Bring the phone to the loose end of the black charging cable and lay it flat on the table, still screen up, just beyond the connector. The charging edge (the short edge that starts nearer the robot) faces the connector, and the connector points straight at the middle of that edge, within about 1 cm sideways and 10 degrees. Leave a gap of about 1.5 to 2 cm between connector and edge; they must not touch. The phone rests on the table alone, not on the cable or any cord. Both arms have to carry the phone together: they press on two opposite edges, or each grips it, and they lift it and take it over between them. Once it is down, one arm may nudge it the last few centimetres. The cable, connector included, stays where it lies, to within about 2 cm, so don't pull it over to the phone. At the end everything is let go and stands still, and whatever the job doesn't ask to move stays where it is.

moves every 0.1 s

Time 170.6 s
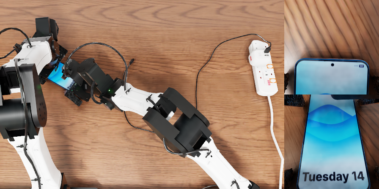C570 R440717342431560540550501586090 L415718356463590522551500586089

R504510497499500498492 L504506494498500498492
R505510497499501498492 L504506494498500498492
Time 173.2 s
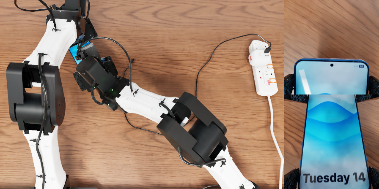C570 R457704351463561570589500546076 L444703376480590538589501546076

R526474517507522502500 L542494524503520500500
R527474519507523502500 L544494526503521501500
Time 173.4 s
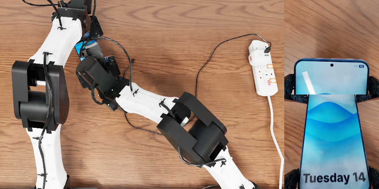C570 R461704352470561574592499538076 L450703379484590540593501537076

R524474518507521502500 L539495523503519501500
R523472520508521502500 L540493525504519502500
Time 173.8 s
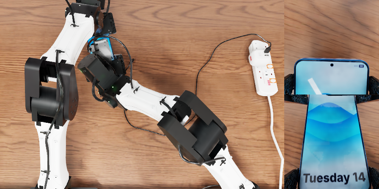C570 R468704357484560579598498521076 L462703384491590544598499520076

R522474521508521502500 L539495523506519502500
R524474522508522502500 L542495523506520502500
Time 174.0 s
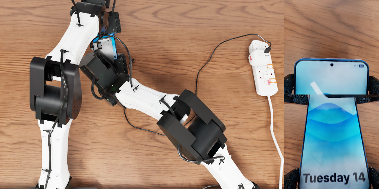C570 R470704358491560580599498513076 L467703387495589546599499512076

R523473522509520502500 L541495523506518502500
R526473521510521501500 L544494521506519501500
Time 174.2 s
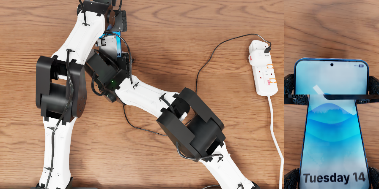C570 R474704361497559581600498505076 L473703390499588548600499504076

R528473522510521501500 L547495520506519501500
R528473520510521501500 L545495519506519501500
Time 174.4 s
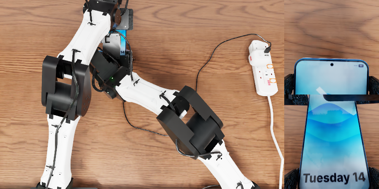C570 R478704364505558581600498496076 L479702392503587550600499495076

R530475519510521500500 L547495517506519501500
R530478518510521500500 L548494515506519501500
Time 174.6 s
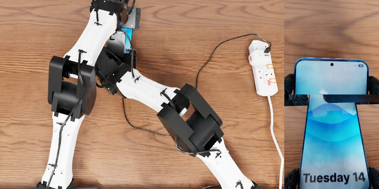C570 R482704366511558581599498488076 L486702394508586551599499487076

R530480518510520499500 L547493514506518500500
R523479513510516499500 L536493510506514500500
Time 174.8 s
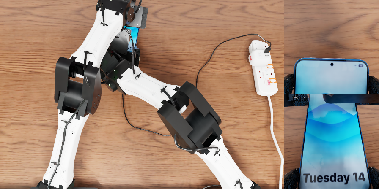C570 R485705368517557581598498481076 L490703396511585552598499481076

R522481511509514499500 L532495508505512500500
R521482510509513499500 L531496507505511500500
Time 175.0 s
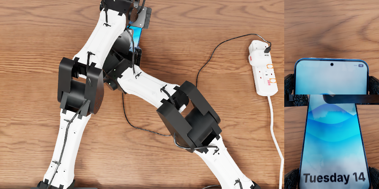C570 R487705369521555581597498476076 L495703397514584552597499475076

R522484510508512498500 L533497508505511499500
R520484509507511498500 L530497506505510499500
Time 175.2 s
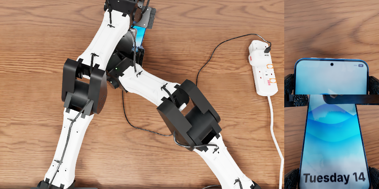C570 R490706370525555580596498472076 L499704398517584552596499471076

R516483507507510498500 L524496505504508499500
R513482506507509498500 L520496505504507499500
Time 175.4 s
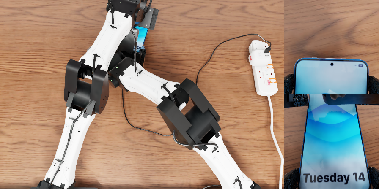C570 R491707371527555579595498469076 L501704398518583552595499469076

R512481506507508498500 L520496505504507499500
R513482506507508498500 L520497504504506499500
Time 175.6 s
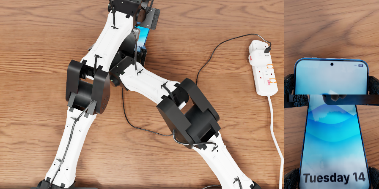C570 R492707371528555579595498468076 L502705398519583552594499467076

R513482505507508498500 L519497504504506499500
R512482505507507498500 L519498504504506499500
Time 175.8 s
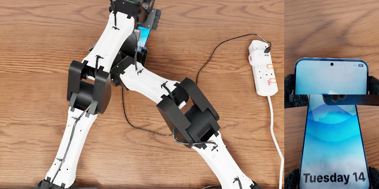C570 R493708372529555579594498467076 L503706398520583552594499466076

R512480505507507498500 L518497504504506499500
R510479504507506498500 L516496504504505499500
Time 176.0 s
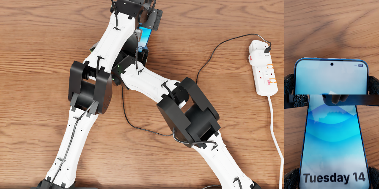C570 R494709372530555578594498466076 L504706399520583553594499465076

R508478504507506498500 L514495503504505500500
R508478503507506497500 L512495503504504500500
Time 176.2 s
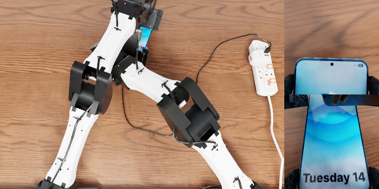C570 R494709372530555578594498466076 L504706399521582553594499465076

R508478503507506497500 L512495503503504500500
R508478503507505497500 L512495502503504499500
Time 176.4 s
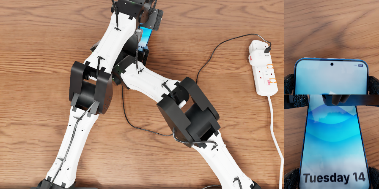C570 R494709372530555578594499465076 L505706399521582553594499465076

R508478503507505497500 L511495503503504499500
R508479503507505497500 L511495502503504499500
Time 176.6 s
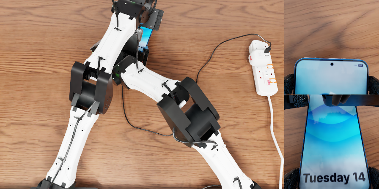C570 R495709372530555578594498465076 L505706399521582553593499464076

R508479503507505497500 L510495502503503499500
R508479503507505497500 L510495502503503500500
R508479503507505497500 L510495502503503500500
R508479503507505497500 L510495502503503499500
R508479503507505497500 L510495502503503499500
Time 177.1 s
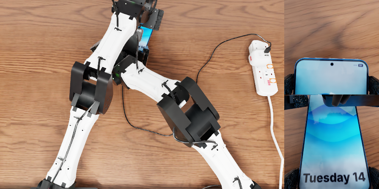C570 R495708372531554578593498464076 L505706399522582553593499464076

R507480503507505497500 L509496502503503500500
R506481503506504498500 L507496502503503500500
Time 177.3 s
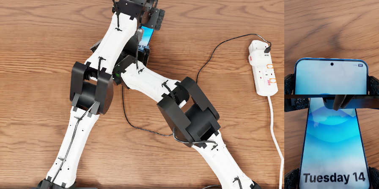C570 R496708372533552579593497463076 L507705399523582553593498463076

R504483502505503499500 L505497501502502501500
R503484502504502500500 L504498501
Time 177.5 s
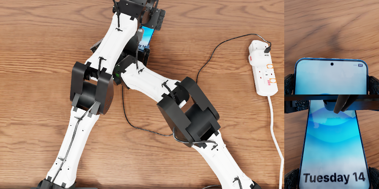C570 R496707372533552579593497463076 L507706399523581553593498463076

R502484502504502500500 L504497501
R502485502504502500500 L503497501
R502484502504502500500 L504497501
R502484502504502500500 L504497501
R502484502504502500500 L504497501
R502484502504502500500 L503497501
R502485502504502500500 L504497501
R502485502504502500500 L504497501
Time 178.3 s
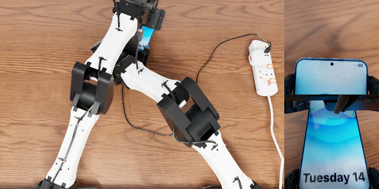C570 R496707372534552579593497462076 L507706399523581553593498462076

R502485502504502500500 L504497501
R503501501501502500508 L502498501501501501508
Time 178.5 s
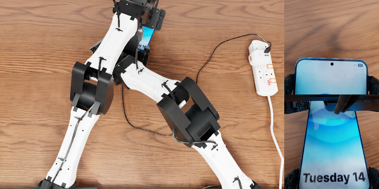C570 R496707372534551579593497462076 L507706399523581553593498462076

R503516499499502501500 L501500500
R503521499 L501501500500501502500
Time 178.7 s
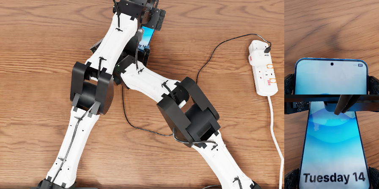C570 R496707372534551579593497462076 L507706399523581553593498462076

R503529498497502501500 L502512499
R503537497495501501500 L502519499499502502500
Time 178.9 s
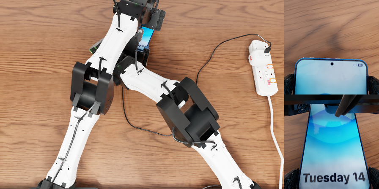C570 R496707373534550579592498462076 L507706399523582553592499462076

R502542497493501501500 L502526498
R502540497493500502500 L501523499498501502500
